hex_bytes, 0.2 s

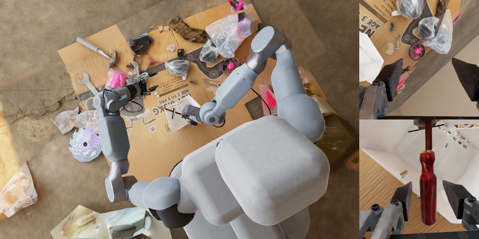R 62 1319 125, -25 97 4, 30 4 95, 43. L -106 1187 298, 66 59 47, -1 -61 79, 65. Camera 1444, 1 100 9, 100 -1 0

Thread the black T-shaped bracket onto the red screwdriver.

7F27FE8048037F88068E38008008008008008005B7
